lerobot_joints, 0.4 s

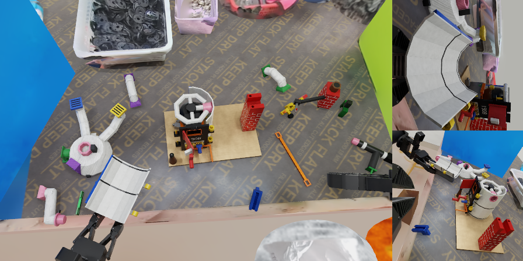R joints -91 -102 72 -111 -142 77 3, 308 -281 289, 23 77 -59, 28 -64 -72, 12. L joints -123 159 -172 -128 14 -8 -12, 289 232 19, 90 -35 -26, -36 -93 -1, 36. Camera 146 3 873, 42 0 -91, 0 -100 0
{"right_j1.pos": -90.5, "right_j2.pos": -101.6, "right_j3.pos": 72.0, "right_j4.pos": -111.5, "right_j5.pos": -142.1, "right_j6.pos": 77.4, "right_j7.pos": 2.8, "right_grip.pos": 13, "left_j1.pos": -123.0, "left_j2.pos": 159.2, "left_j3.pos": -171.6, "left_j4.pos": -128.0, "left_j5.pos": 13.9, "left_j6.pos": -8.3, "left_j7.pos": -12.4, "left_grip.pos": 38}

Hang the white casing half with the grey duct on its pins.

{"right_j1.pos": -90.5, "right_j2.pos": -101.6, "right_j3.pos": 72.0, "right_j4.pos": -111.5, "right_j5.pos": -142.1, "right_j6.pos": 77.4, "right_j7.pos": 2.8, "right_grip.pos": 13, "left_j1.pos": -121.6, "left_j2.pos": 159.0, "left_j3.pos": -170.0, "left_j4.pos": -130.6, "left_j5.pos": 14.4, "left_j6.pos": -6.7, "left_j7.pos": -12.5, "left_grip.pos": 0}
